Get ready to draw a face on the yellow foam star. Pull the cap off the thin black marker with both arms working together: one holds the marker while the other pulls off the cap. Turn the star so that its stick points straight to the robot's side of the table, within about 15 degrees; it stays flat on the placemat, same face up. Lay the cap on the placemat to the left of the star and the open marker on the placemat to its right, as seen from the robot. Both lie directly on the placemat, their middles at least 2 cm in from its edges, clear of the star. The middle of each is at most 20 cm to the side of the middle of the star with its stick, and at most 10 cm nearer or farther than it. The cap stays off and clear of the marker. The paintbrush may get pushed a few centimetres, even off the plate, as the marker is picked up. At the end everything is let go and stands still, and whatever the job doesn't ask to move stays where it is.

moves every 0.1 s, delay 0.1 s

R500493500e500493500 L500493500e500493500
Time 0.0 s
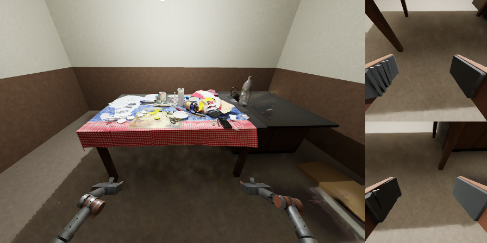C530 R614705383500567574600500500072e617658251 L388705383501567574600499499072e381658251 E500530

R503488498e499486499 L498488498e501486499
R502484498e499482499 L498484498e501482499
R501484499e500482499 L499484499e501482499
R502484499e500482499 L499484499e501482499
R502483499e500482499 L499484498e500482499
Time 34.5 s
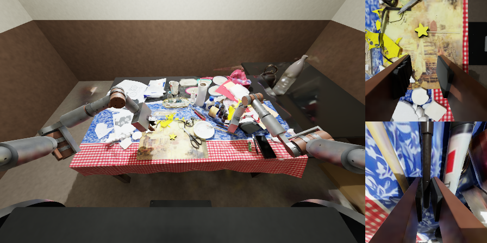C552 R590694379500600501545499589010e622624308 L457660360538593500499500400033e367612319 E500552

hold
R500492500
R500484500
R496475500
R492469500
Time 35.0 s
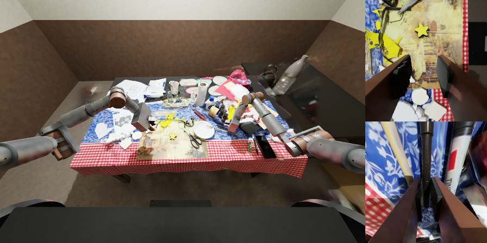C552 R589690377500600499545501589010e622623308 L457660360538593500499500400033e367612319 E500552

R484458499
R478449498
R465452496501498500500
R455459494501496500500
R445475491501493501500
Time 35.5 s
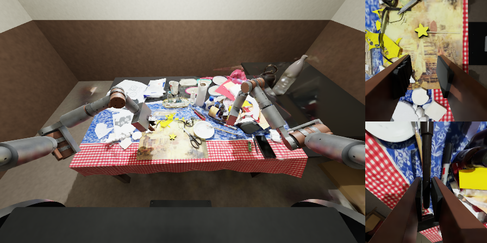C552 R577668375501600499544501590010e617618314 L457660360538593500499500400033e367612319 E500552

R439489490501490501500
R437497487500489500500
R437499488500490500500
R437500488500490500500
R437500488500489500500
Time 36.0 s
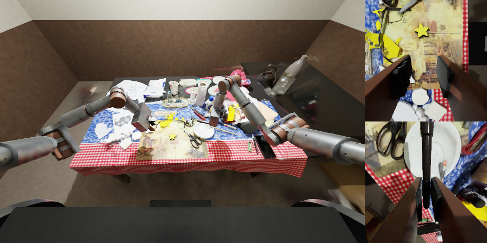C552 R546664369501600499528500596010e597615317 L457660360538593500499500400033e367612319 E500552

R437500487500489501500
R437499487500490501500
R441499488500491500500 L507502500500500499500
R443499488500491500500 L514504500500500498500
R453499490500492500500 L521506500499500497500
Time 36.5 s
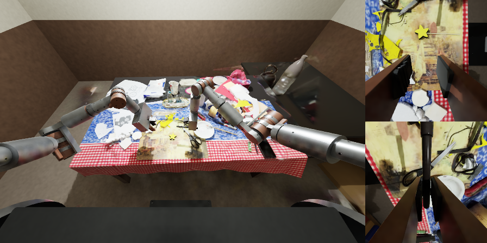C552 R514665363500600499510501600010e574607316 L459661360539592500499500400033e368613319 E500552

R462499492500494500500 L525507500499500496500
R473498494500496501500 L520506499
R482498496501497501500 L514504499
R492499499 L507502499
hold
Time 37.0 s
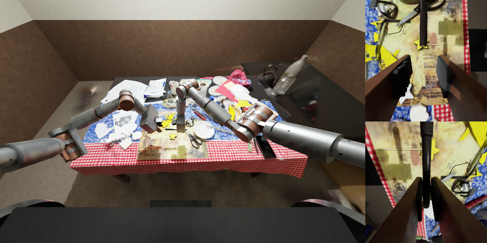C552 R499665360500600500501500600010e561600313 L469664360542591499499499400033e375615319 E500552

hold
hold
L506501500500500500496
L511503500
L516504500500500501495
L518505500
